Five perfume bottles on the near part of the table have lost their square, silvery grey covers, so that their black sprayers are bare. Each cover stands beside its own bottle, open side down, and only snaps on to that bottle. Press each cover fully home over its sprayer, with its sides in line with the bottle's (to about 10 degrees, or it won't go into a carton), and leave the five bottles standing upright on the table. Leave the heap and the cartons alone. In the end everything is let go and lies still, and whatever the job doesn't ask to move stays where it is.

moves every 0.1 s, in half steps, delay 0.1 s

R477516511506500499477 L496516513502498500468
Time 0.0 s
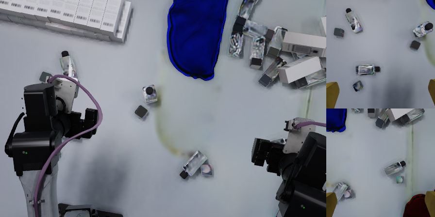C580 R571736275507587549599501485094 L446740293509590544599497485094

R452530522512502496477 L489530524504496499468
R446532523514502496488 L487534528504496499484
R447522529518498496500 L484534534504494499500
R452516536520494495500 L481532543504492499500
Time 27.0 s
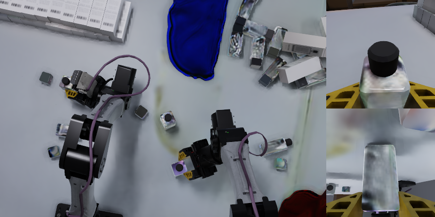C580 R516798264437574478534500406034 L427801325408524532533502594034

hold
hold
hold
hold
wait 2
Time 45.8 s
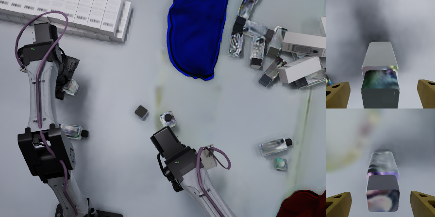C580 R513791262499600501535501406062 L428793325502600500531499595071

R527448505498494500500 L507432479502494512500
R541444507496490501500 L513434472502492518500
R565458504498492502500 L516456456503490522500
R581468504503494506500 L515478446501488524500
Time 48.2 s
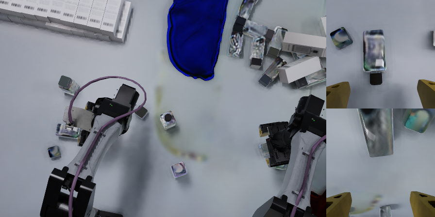C580 R576789278475597494521499402062 L441793291437577508515503599071

R551528504493494521500 L490526483507498521500
R536526499494490517500 L489518493506498517500
R522522497496486517500 L488514498502498514500
R520520499498486514500 L486512498500500512500
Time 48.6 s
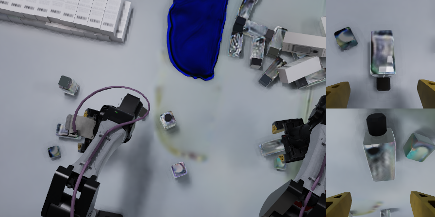C580 R586794281469595493523500403062 L440796288431572511513498599071

R518522498496488513500 L487512496495500511500
R516520496496490513500 L487514496493500511500
R509518495495492511500 L489512495493500509500
R509518495495492511500 L487512494493502509500
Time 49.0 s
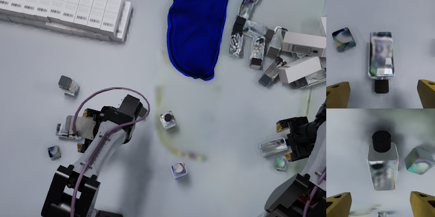C580 R589796282467594492526501404062 L440797289430571512513496599071

R507516493495494511500 L487512494491502509500
R509518495493494511500 L487512494491502509500
R507516493493494511500 L489510495491502509500
R501514494493494511500 L489510493491502509500
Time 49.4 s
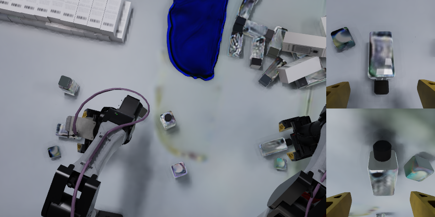C580 R592797283466594492528502404062 L440798289430570513513495599071

R497512490493496511500 L491508493491502509500
R493510489493498509500 L489508491489502509500
R493510489493498509500 L489508493491502509500
R495510489493498509500 L489508493491502509500
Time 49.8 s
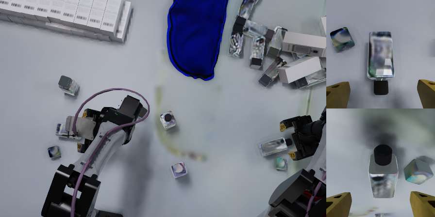C580 R592798283466594492530502405062 L440798289430570513513495599071

R495510489493498509500 L491508493491502507500
R495508493495498509500 L495504495493500505500
R495504495497500504500 L498500496
L498498496
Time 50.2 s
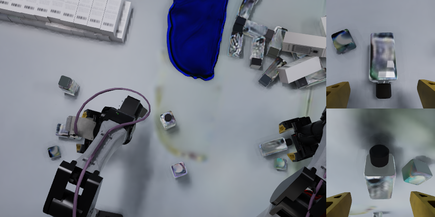C580 R592799282463592489530501405062 L439799288428568511514498599071

hold
hold
hold
hold
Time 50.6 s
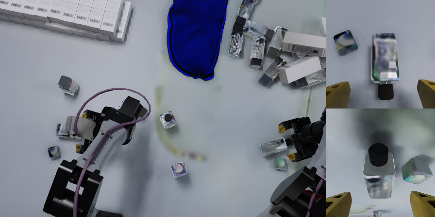C580 R592799282462592489530501405062 L438799288427568510514500599071

hold
hold
L502500504
R498520500497500510500 L491512505
R494538501496500517500 L481524507
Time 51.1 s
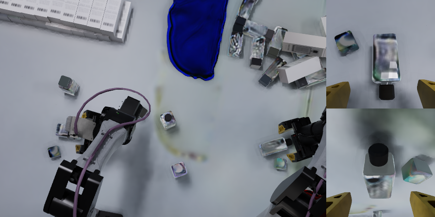C580 R592799282462592489530501405062 L438799288427568510514500599071

R494552499493498523500 L475532507
R494550497493498521500 L476534505
R496528501498498512500 L483532506
R496508501501498506500 L485530508
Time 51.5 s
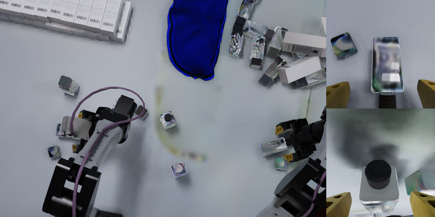C580 R591806281454587485530500405062 L435802288427568509513500599071

L483528506
L485526506
L485524506
L487524506
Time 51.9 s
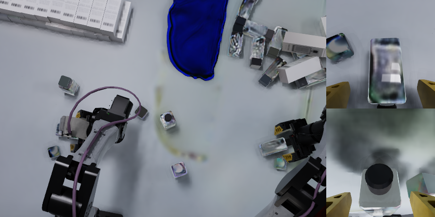C580 R590807281452587485530500405062 L433805289428568509513500599071

L486524504
L488520504
L492514503
L494510503
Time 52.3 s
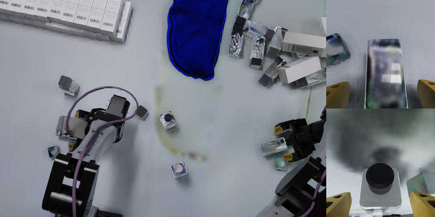C580 R590807281452587485531501405062 L431807289428568510513500599071

L496510501
L496510499
L496510499
L496508499
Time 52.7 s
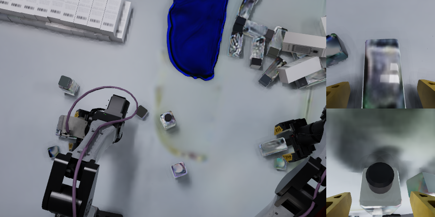C580 R590807281452587485531501405062 L431808290428568510514500599071

L498504500
hold
hold
hold
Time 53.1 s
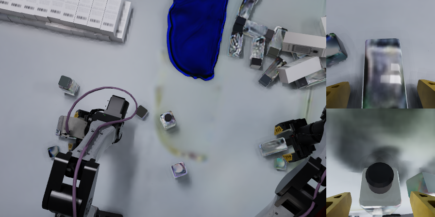C580 R590807281452587485531501405062 L431808290428568511514499599071

hold
R502500500500500500460 L500500498500500500460
R500500500500500500460 L500500498500500500460
R500500500500500500460 L500498498500500500460
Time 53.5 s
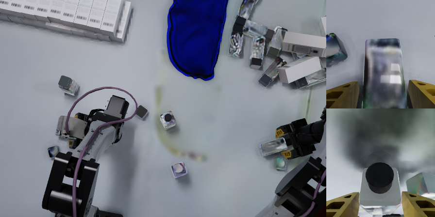C580 R590807281452587485531501405039 L431808289428568511514499599043

R500502500500500500466 L500498500500500500465
R500500500500500500466 L500498500500500500466
R500500500500500500466 L500498500500500500466
R500488500511496495490 L502484500493500489490
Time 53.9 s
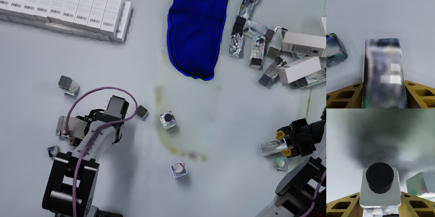C580 R591807281452587485531501405034 L431808289427568511514499599034

R500474502523492489490 L502470498485500480490
R500468502536488481490 L504462498478498467490
R505460509547486476490 L510458501476498457490
R508458517553484471490 L516462498474502451490
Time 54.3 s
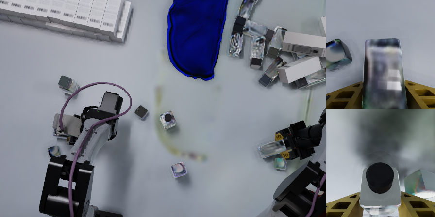C580 R589805280455589490534507406034 L429806289433574505512505599034

R511462523556484469490 L519468492471504447490
R511470525554482469490 L521472487471506445490
R511472527554482469490 L525470489475506443490
R512472531556480467490 L527468490478506442490
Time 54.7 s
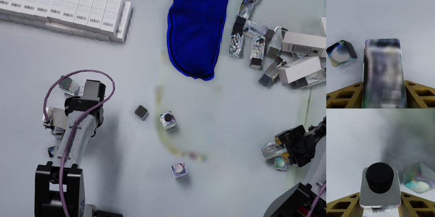C580 R588800279466594506543521412034 L429802289451587493513515598034

R512470533558480464490 L529468490482506440490
R513466535558478462490 L529468490486506439490
R515464538557478460490 L529468490490506437490
R513464541557476460490 L531468490492506437490
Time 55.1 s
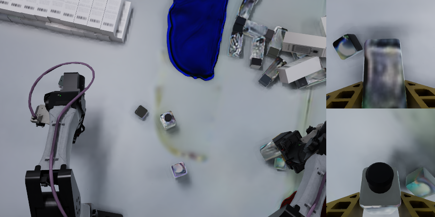C580 R587797279477595523554532422034 L429799288474595485517520596034

R511462541555476459490 L533468492494506436490
R509462541555474459490 L537470493496506436490
R508458543555474457490 L537472491498506436490
R506458546557474454490 L537476491499504442490
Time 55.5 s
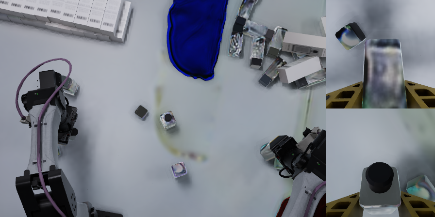C580 R586795278487592538566536435034 L430795287500598482523518596034

R502456548556472452490 L537478491501502447490
R498456551554470453490 L536482495502502455490
R499454553554470451490 L534484498501500460490
R495456553554470449490 L530488500501498460490
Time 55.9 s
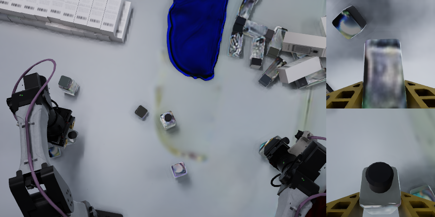C580 R584794279496585552579534450034 L432794284519596480527514595034

R492460551556470448490 L528490500501496458490
R494462551556470446490 L528494498502492451490
R497462553555472445490 L530496498503490445490
R499462555557476442490 L532500500506488439490
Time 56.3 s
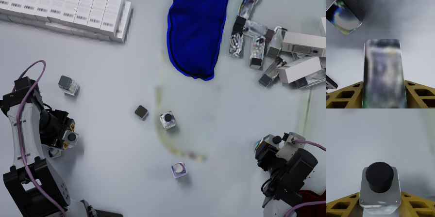C580 R579796280501577564590526467034 L432795283535591479527512596034

R499466553557478440490 L534502500506486437490
R506464544546486452490 L534496502506490451490
R509472535536492463490 L534494502505492461490
R510478529529496472490 L535492504506492469490
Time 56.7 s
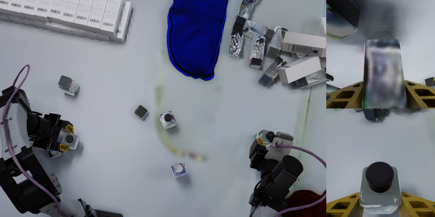C580 R577796284507563577598511482034 L433798282555582482524505597034

R508482527527498474490 L533496502504492471490
R503486522523498477490 L527500503503490473490
R500488518520498481490 L523498505503490475490
R502494514516500486490 L519500510504490481490
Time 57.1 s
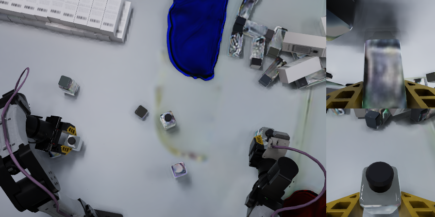C580 R576797286510557581599505485034 L434800280560578483524503597034

R501498510515500490490 L520502512504492483490
R501500506511502491490 L520502512504492485490
R501498504509502493490 L520498512504492485490
R498498500507502495490 L517496510502492488490
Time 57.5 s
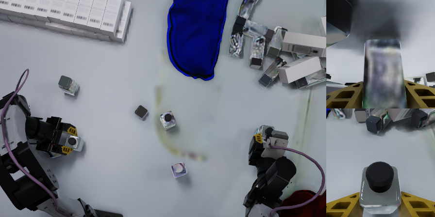C580 R577797287511554584599503485034 L435801280562576484523502597034

R498498500505502495490 L513494510503492490490
R498498500505502495490 L513494510503492490490
R498498500505502495490 L513494510503492490490
L513494510503492490490
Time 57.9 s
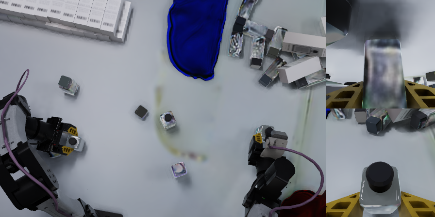C580 R577797287512553584599502485034 L435801281563576484523501597034

L513494508503494490490
L511494507501494492490
L506494503499496494490
L504496501
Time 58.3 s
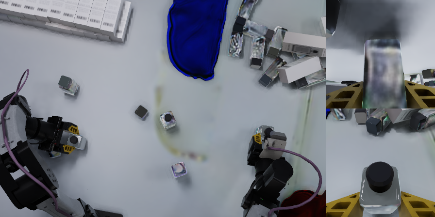C580 R576797287513551585599500485034 L436801282566574487521499598034

L502496500
L502496498
L500496498
L499496496
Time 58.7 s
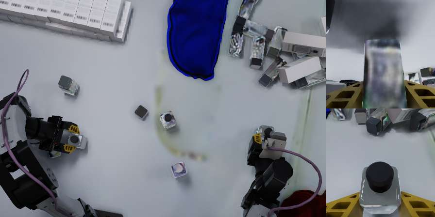C580 R576797287513551585599500485034 L437801282567573487520498598034

L500496498
hold
hold
hold
hold
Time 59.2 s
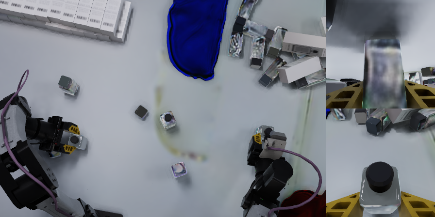C580 R576797287513551585599500485034 L437800282567573487520499598034

hold
hold
hold
hold
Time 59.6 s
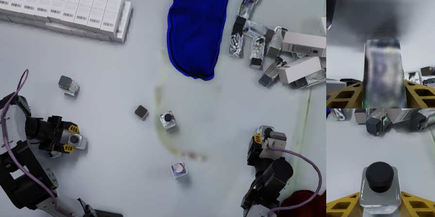C580 R576797287513551585599501485034 L437800282567573487520499598034

hold
R502498500500500500532 L500502498500500502532
R502498500500500500532 L500502498500500502532
R502498500500500500528 L500502498500500502527
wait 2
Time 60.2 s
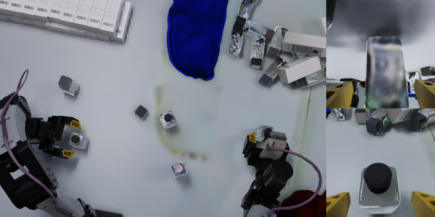C580 R576797287513551585599501485065 L437800282567573487520499598064

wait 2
R499484478496500501500 L482486500
R500470454492500501500 L466470502501500506500
R507464443478500503500 L458464501498498518500
R509478442464500505500 L459468497496498529500
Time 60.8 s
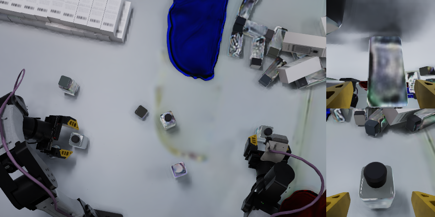C580 R577793284515551585599500483065 L434799282566574488518500598064

R510506450449500511500 L470476488492494535500
R510522450443502513500 L470478488493490541500
R512532452440504516500 L470486488493484541500
R514534454440506516500 L470498488493480541500
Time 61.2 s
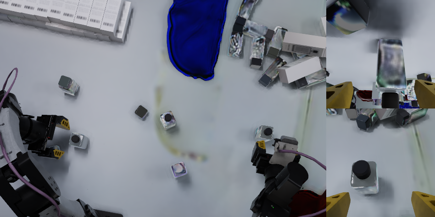C580 R581788279516565575598499481065 L429794281554583488514505599064

R515534458440504516500 L472508487493476539500
R515530458441504514500 L471512492495474541500
R513528460443500513500 L471514494499474542500
R513526460443498511500 L469514498501474542500
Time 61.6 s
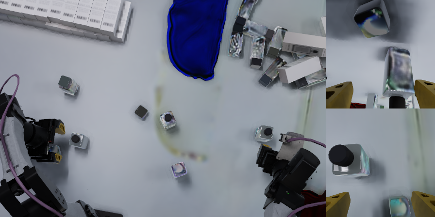C580 R584792277512583554597500478065 L427795278541591490501511599064

R511526458443496511500 L467516498503472542500
R509526459443494511500 L466518500506472544500
R507524457445492511500 L466520500507472541500
R505522457449490513500 L466518504509474539500
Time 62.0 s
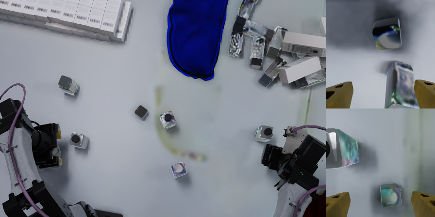C580 R588796274507596528598499479065 L425797274523597493485511598064

R501518460457490512500 L467514508510478533500
R499514462463492511500 L469514512510482529500
R500512466469492508500 L469512512511486527500
R500512466469492510500 L471514510511488527500
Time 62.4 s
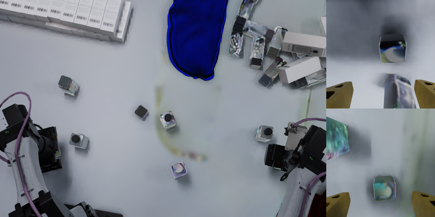C580 R589798272503599515598500482065 L422799273514599496474507596064

R502514467469490510500 L471512510511488527500
R500510472475492509500 L473508511511490523500
R497506476481494507500 L476504515508494517500
R495500478487496506500 L480500517508498513500
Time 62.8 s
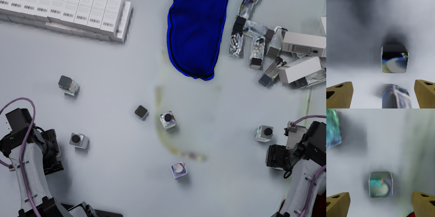C580 R590801270500600504599500485065 L420801272506600499468503595064

R496498482491498505500 L484500516505500509500
R494500485491498505500 L486500514505500509500
R494500485491498505500 L488500514505500509500
R496500486493498505500 L489498511505502507500
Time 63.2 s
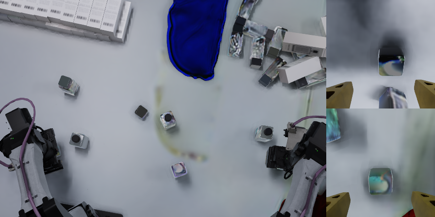C580 R590800269500600502599501486065 L419801273504600500467501594064

R497500490494498503500 L493498507
R497500494 L494498503
L498498502
hold
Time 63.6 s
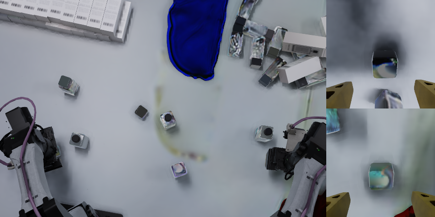C580 R590800268498600499599502486065 L418801274501600501467499594064

hold
hold
R500514502 L500514500
R502526502 L500526500
R502534502 L500534500
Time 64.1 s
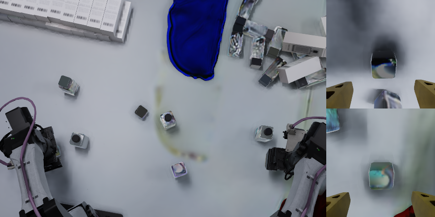C580 R590801268498600499599502486065 L418802274500600502467498594064

R500538500502502500500 L498534500
R498536496 L496532502
R500530498 L496530502498504498500
R500528500 L498528502
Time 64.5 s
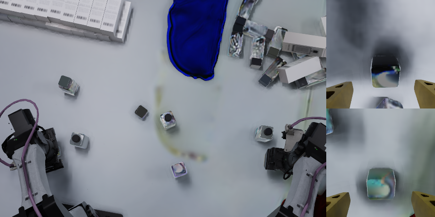C580 R590805268498600499599502486065 L418805274500600502468498595064

R500528498 L498528502
R499530496 L500528500
R498524496 L500522500
R499518496 L500516500
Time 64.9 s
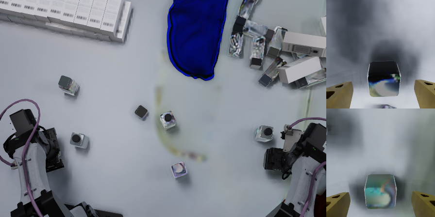C580 R590808268498600499599502486065 L418808274500600503469498595064

R499512496 L500510500
R497512494 L500510498
R497512494 L501508496
R497512492 L502504498
